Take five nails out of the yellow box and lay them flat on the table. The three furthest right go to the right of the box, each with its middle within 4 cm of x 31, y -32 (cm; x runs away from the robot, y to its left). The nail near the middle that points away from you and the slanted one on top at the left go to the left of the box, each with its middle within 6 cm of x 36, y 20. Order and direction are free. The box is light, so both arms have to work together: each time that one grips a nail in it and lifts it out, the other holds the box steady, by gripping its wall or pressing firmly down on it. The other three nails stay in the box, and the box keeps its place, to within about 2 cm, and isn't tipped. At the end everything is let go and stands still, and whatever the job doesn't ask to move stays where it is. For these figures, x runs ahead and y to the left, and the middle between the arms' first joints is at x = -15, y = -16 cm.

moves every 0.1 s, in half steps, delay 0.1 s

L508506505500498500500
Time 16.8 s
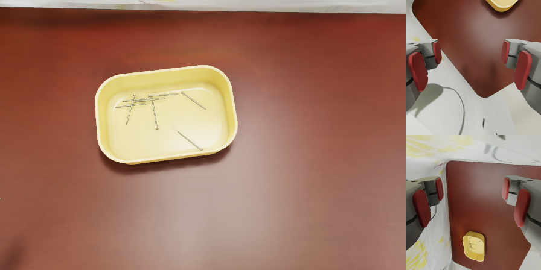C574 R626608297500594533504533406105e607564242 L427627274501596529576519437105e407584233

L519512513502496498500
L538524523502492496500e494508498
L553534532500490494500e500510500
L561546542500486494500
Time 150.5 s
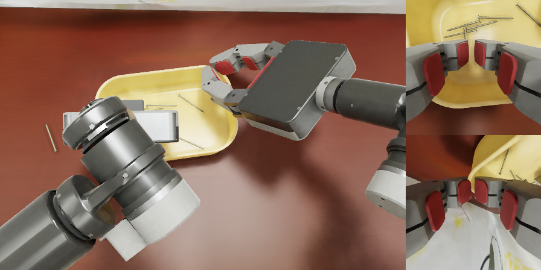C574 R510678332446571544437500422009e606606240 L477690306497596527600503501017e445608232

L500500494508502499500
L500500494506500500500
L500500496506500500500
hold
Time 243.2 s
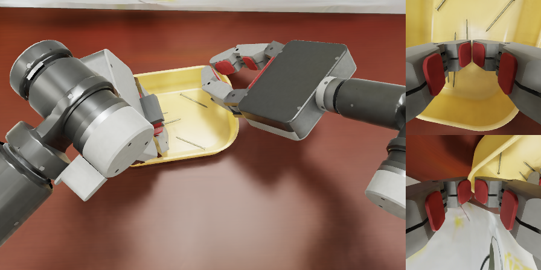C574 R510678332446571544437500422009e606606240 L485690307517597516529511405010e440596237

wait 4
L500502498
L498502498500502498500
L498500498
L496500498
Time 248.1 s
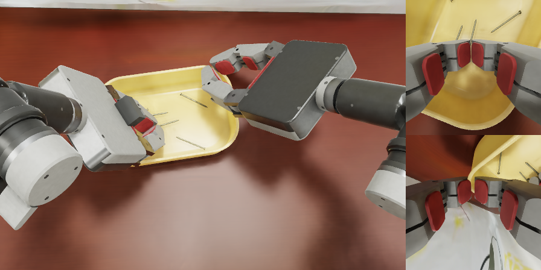C574 R510678332446571545437500422009e606606240 L483690306530593521552503415010e427609232

hold
L502498500500500500508
L500494500500500500508
L500490498
L500490498
L500490500
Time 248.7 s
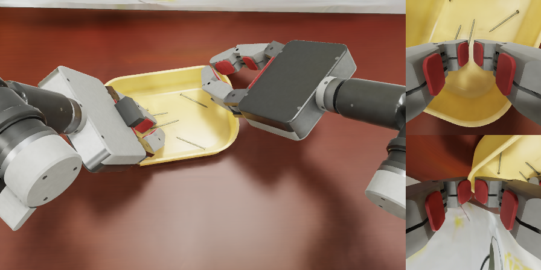C574 R510678332446571545437500422009e606606240 L483690305530593520552502415018e427609232

L500490502
L500494506500506506500
L501496508501512510500
L503496508501512510500
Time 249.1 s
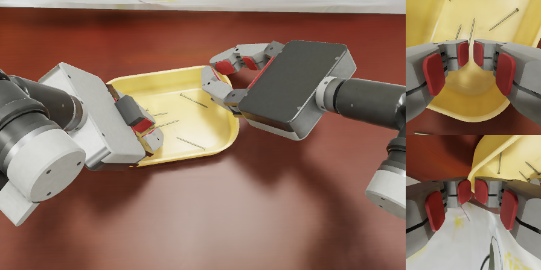C574 R510678332446571544437500422009e606606240 L482689306528594519549503413018e428607233

L502496506502506506500
L500496506502506504500
L499498508500508506500
L498498506501508508500
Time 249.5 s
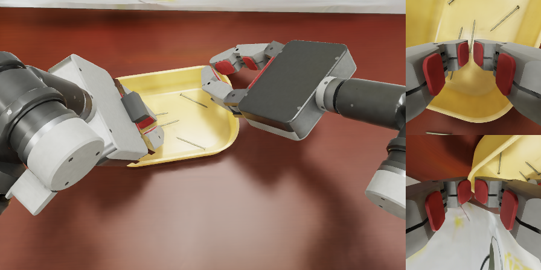C574 R510678332446571544437500422009e606606240 L482688307525595519544506410018e431603235

L500496506503508508500
L502498506500506504500
L502500504500506504500
L500498504502504504500
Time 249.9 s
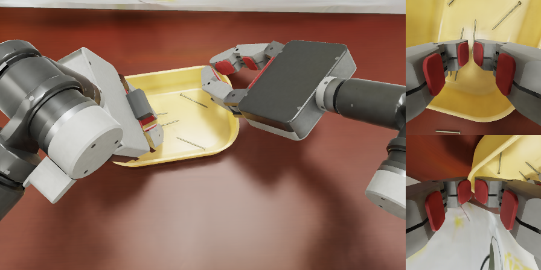C574 R510678332446571544437500422009e606606240 L482688308521596517538509408018e435599237

L502500506502504504500
L500500506502504504500
L500498504502504504500
L500500504502504504500
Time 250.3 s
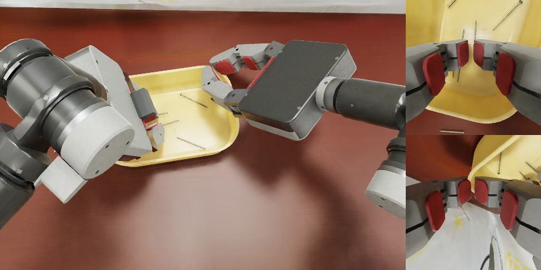C574 R510678332446571544437500422009e606606240 L483688309519597518535511407018e437597237

L502500504502506504500
L500500504502506504500
L500500506504504504500
L500500504
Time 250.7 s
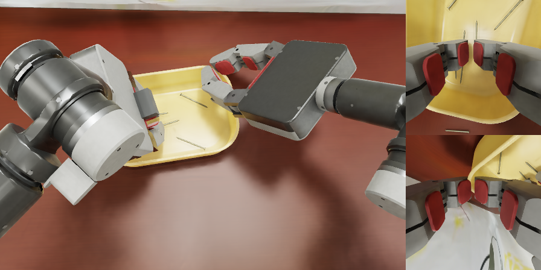C574 R510678332446571544437500422009e606606240 L483688310516597520531514406018e438597237

hold
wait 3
L502502500
L502502498
L502502496
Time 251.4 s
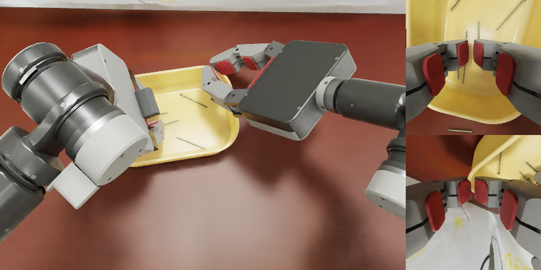C574 R510678332446571544437500422009e606606240 L483688310516597521530515406018e438597237

L504502498
L502504500
L500504500
L500504500
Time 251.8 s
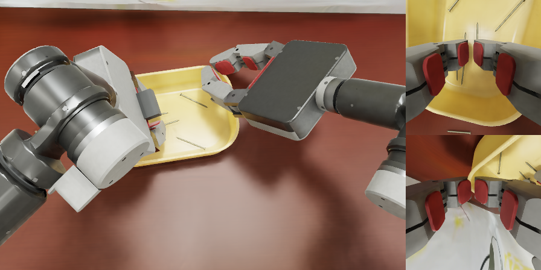C574 R510678332446571544437500422009e606606240 L483688310516597521530515406018e438598237

hold
L502502500
L500504500
L500504500
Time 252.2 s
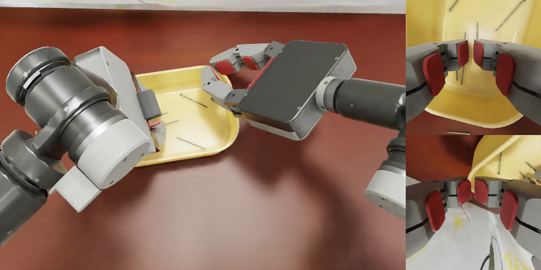C574 R510678332446571544437500422009e606606240 L483689310516596521530515406018e438598237

L500504500
L500504498
L500504498
hold
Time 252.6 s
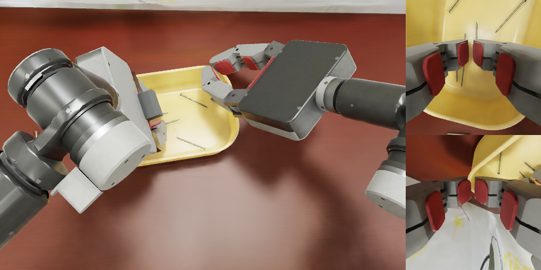C574 R510678332446571544437500422009e606606240 L484689310516596521530516406017e438598237

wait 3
L498502498
L496502498500502498500
L494502498
L494502498502500496500
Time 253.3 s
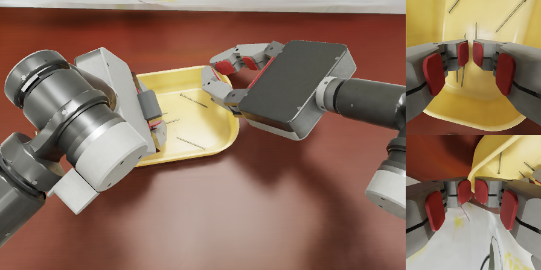C574 R510678332446571544437500422009e606606240 L484689310517596521530516406016e437599236

L496502498
L494504496500500498500
L494502496
L494504496500502496500
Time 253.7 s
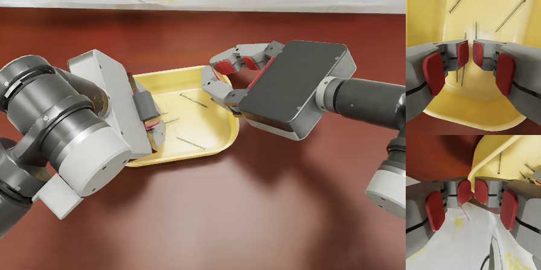C574 R510678332446571544437500422009e606606240 L483689310520595522530516406017e434602236

L496504498
L496502498
hold
hold
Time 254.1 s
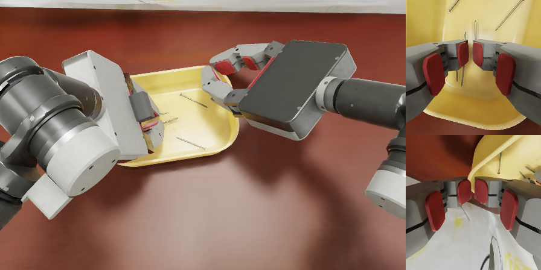C574 R510678332446571544437500422009e606606240 L483689310522595522530515406016e432603235

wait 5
L498504498
hold
hold
L498502498500492500500
L498502498500486498500
L498502498498486496500
L496502498498486496500
L496502498500486498500
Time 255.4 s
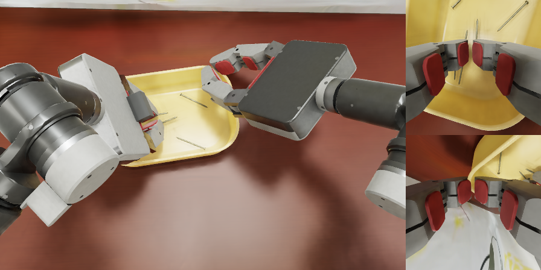C574 R510678332446571544437500422009e606606240 L482689310522595524539514409016e432605234

L498502498500486498500
L500504498500492498500
hold
hold
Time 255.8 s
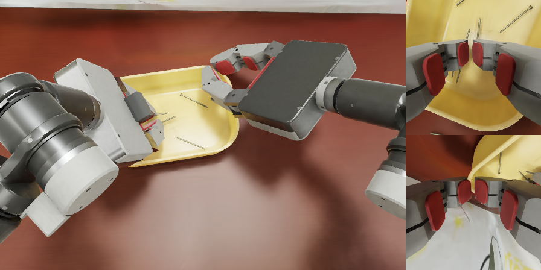C574 R510678332446571544437500422009e606606240 L482690310521594526546514412016e431607233

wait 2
L500500500500502496500
L502500500501502492500
L502502500501500492500
L502502500501500492500
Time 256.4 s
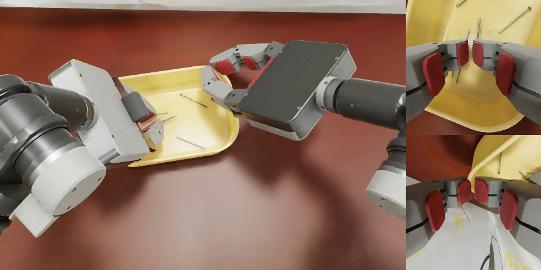C574 R510678332446571544437500422009e606606240 L482689310525593526546512412016e429608233

L502500498500492494500
L500502500498484496500
L504502500498484496500
L502502500498484496500
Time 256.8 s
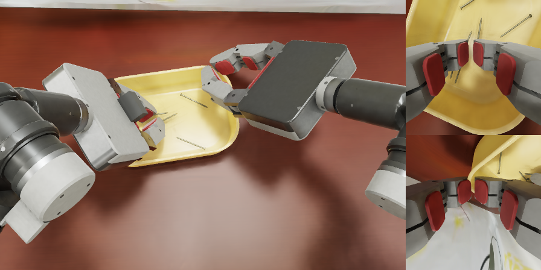C574 R510678332446571544437500422009e606606240 L482689311527592528553510416017e428611231

L502502500498482496500
L502502500498482498500
L502502500498490500500
hold
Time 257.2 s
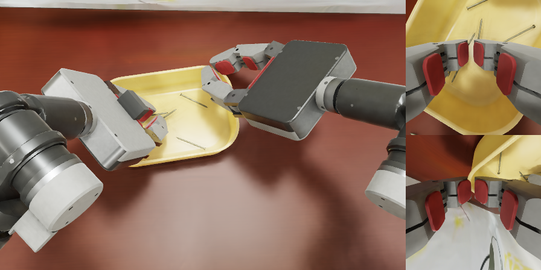C574 R510678332446571544437500422009e606606240 L483689311525592530563508423017e429613230

hold
hold
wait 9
L500504496496506502500
L498504496494512504500
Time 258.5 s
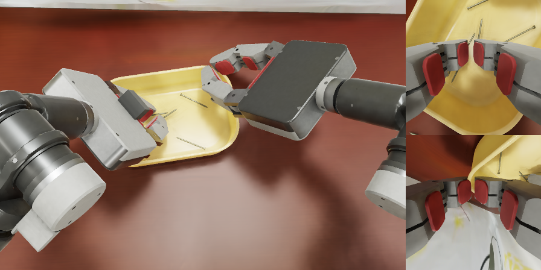C574 R510678332446571544437500422009e606606240 L483689311525592529563508422017e430611231

L498502496492512505500
L496504496492512507500
L494502496494492504500
L492500495496474500500
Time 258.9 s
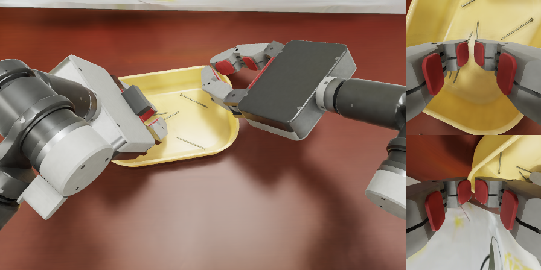C574 R510678332446571544437500422009e606606240 L483689311523594524557507418018e432605234

L491502493498470500500
L491504493498470500500
L493504492498472500500
L493504490496472500500
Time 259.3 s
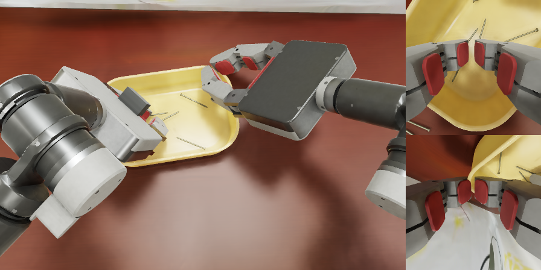C574 R510678332446571544437500422009e606606240 L481689310518595527574505433017e434608233

L496504494498484500500
L500502496
L498504496
L498504498
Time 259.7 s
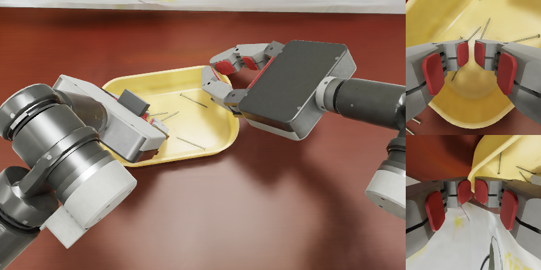C574 R510678332446571544437500422009e606606240 L480689310515595528580505440017e435610232

L498504496
L498502496
hold
L500504498
L500504498
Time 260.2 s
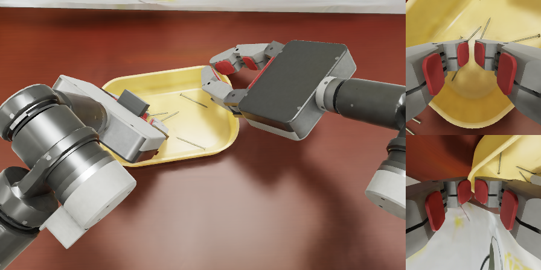C574 R510678332446571544437500422009e606606240 L480689310515595528580505440017e435610232

L498502496
L498502496
L500504498
L500504498
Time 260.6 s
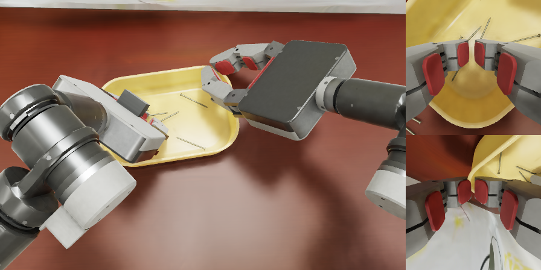C574 R510678332446571544437500422009e606606240 L480689310515595528580505440017e435610232

L498502496
L498502496
L498498498498498500492
L500494498498498500492
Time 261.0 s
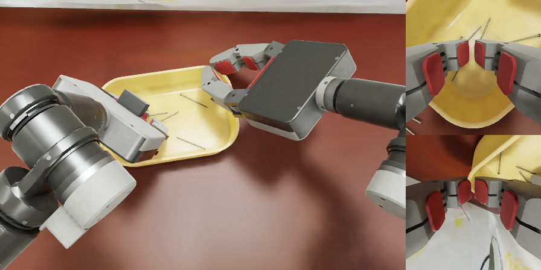C574 R510678332446571544437500422009e606606240 L480690309515595527580505440014e435610232

L500492498
L500490500
L506494504502504498500
L510498505502506496500
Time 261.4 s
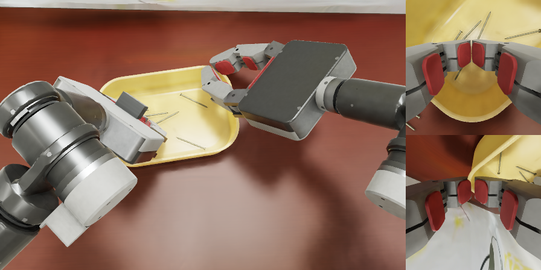C574 R510678332446571544437500422009e606606240 L479690308514596525580504441009e435609232

L510500505502506496500
L510500505502506498500
L508500505500506498500
L506500504500504498500
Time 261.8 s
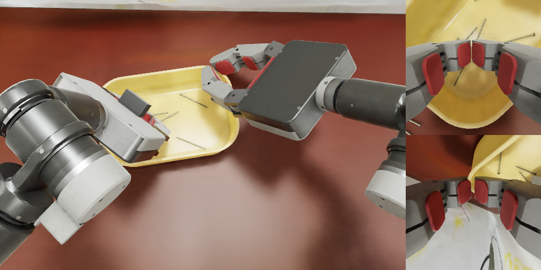C574 R510678332446571544437500422009e606606240 L482689309518595526577503436009e434609232

L508498505502504498500
L508500503
L506498504500504498500
L506498504
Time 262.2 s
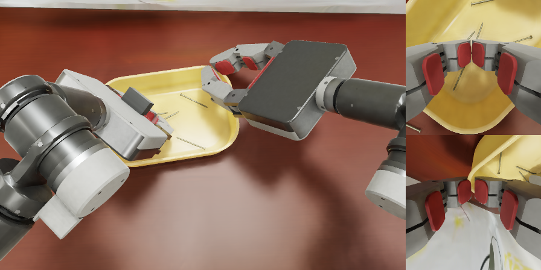C574 R510678332446571544437500422009e606606240 L483689310520595526576502435009e434608233

L504500502502502498500
L504500502
L504500502
L506500502500504500500
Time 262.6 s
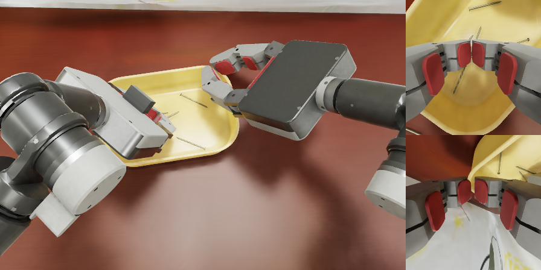C574 R510678332446571544437500422009e606606240 L485689311522594526574501433009e434608233

L504500502
L504498502500502498500
L504500502
L504500502502502498500
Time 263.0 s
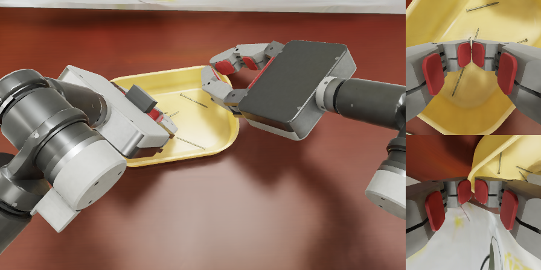C574 R510678332446571544437500422009e606606240 L486689311523594525573501432009e435607233

L504498504
L502500502500502500500
L504500502
L504500504500504498500
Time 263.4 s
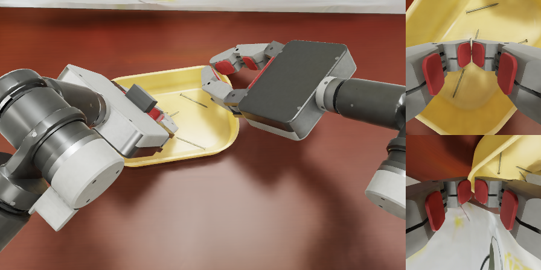C574 R510678332446571544437500422009e606606240 L486689311524594526572501431009e434608233

hold
hold
hold
hold
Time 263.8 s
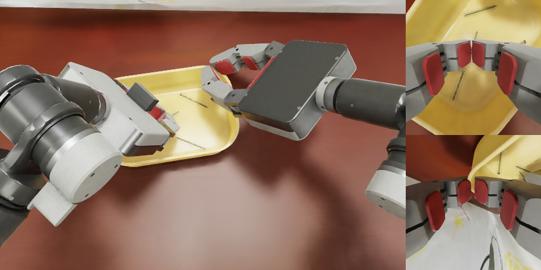C574 R510678332446571544437500422009e606606240 L487689312525593525571500429009e434607233

hold
L500500504
L499502508
L498504504
L498504500
L500506500
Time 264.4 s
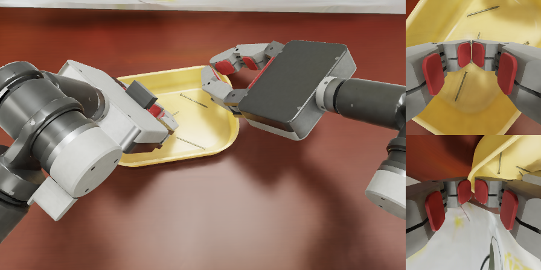C574 R510678332446571544437500422009e606606240 L486689313525593525571500430009e435606234

L500506500
L500504500
L500504500
L498502496500496502500
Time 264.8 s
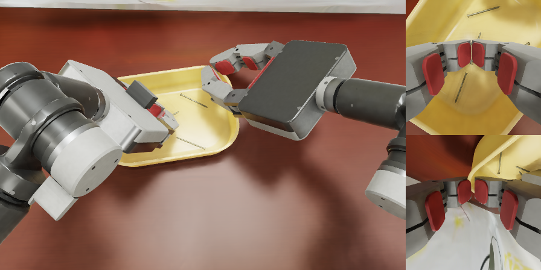C574 R510678332446571544437500422009e606606240 L486690313526593526571500430009e435606234

L497502492500494502500
L499502492500496500500
L499502492498494500500
L497500492498494502500
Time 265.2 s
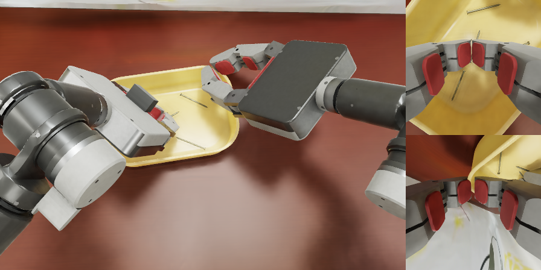C574 R510678332446571544437500422009e606606240 L486690312524593526573500432009e435608233

L497500492500494502500
L495502492496490502500
L493502490494486502500
L495500492496488502500
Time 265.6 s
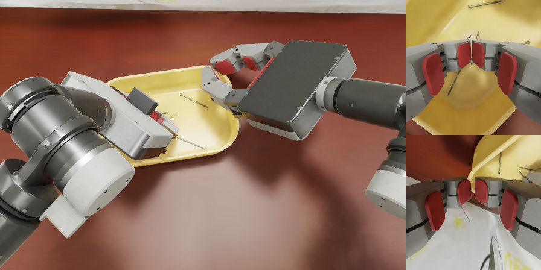C574 R510678332446571544437500422009e606606240 L485690310521594526578500438009e436609233

L495502492496490504500
L493500492496488504500
L495500492496488502500
L496502494496492502500
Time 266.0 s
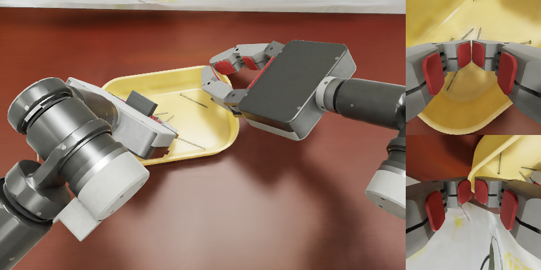C574 R510678332446571544437500422009e606606240 L484690308516596525584500446009e438608233

L496502494496492502500
L498500494498492500500
L498500496498492500500
L496500496498492502500
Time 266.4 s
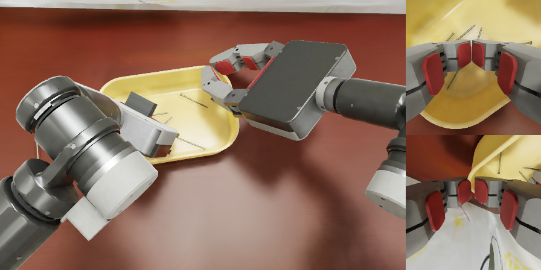C574 R510678332446571544437500422009e606606240 L483691307513596523587500451009e440607233

L498500496498494500500
L498502496498494500500
hold
L498500496500496500500
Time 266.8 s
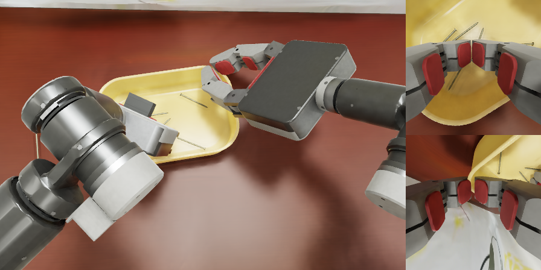C574 R510678332446571544437500422009e606606240 L482691307511597523589500455009e441607233

L498500496498492500500
L498502496498492502500
L498500496498494502500
L498500496498494500500
